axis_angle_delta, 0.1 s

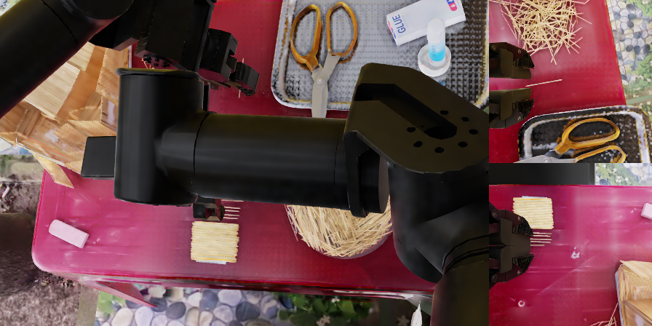R 338 90 31, 0 16 -99, 100 -1 0, 0. L 512 81 31, 11 -1 -99, -20 -98 -1, 15. Camera 151 -197 875, 26 27 -93, 8 -96 -26

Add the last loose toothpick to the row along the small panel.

right position: -0.1 0.7 -1.0; rotation: 0.01 -0.03 -1.00 1.9; gripper: 0.0
left position: 0.5 -0.1 0.0; rotation: -0.13 -0.12 0.98 2.7; gripper: 1.5
